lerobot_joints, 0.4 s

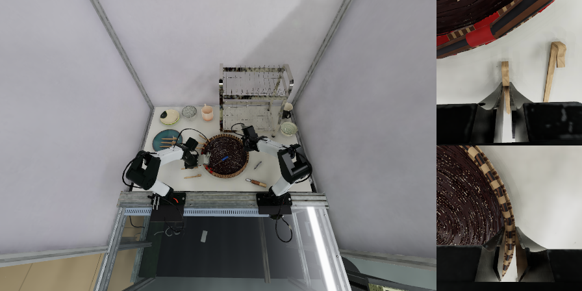R joints 25 94 51 -16 8 10, 326 -174 46, 52 9 -85, 21 -98 3, 14. L joints -28 87 41 -36 14 57, 203 187 16, 1 -28 -96, -100 -7 1, 7. Camera -190 -4 979, 50 2 -87, 1 -100 -2
{"right_j1.pos": 25.0, "right_j2.pos": 94.0, "right_j3.pos": 51.0, "right_j4.pos": -16.3, "right_j5.pos": 8.4, "right_j6.pos": 10.2, "right_grip.pos": 16, "left_j1.pos": -28.2, "left_j2.pos": 87.3, "left_j3.pos": 41.3, "left_j4.pos": -36.2, "left_j5.pos": 13.6, "left_j6.pos": 57.0, "left_grip.pos": 8}

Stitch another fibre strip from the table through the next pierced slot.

{"right_j1.pos": 25.1, "right_j2.pos": 94.4, "right_j3.pos": 51.1, "right_j4.pos": -17.5, "right_j5.pos": 8.7, "right_j6.pos": 10.5, "right_grip.pos": 0, "left_j1.pos": -28.5, "left_j2.pos": 84.9, "left_j3.pos": 44.2, "left_j4.pos": -41.9, "left_j5.pos": 13.3, "left_j6.pos": 56.6, "left_grip.pos": 0}
